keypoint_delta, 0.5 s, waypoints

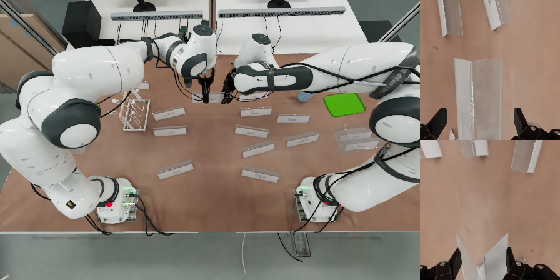R 64 735 519, -30 96 0, -1 -1 -100, 61. L -26 724 523, -1 100 -1, 1 1 100, 89. Camera 936, -1 94 35, 100 1 0

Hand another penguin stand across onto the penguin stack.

R574501501498499462499500541 L436459530500499498502501507
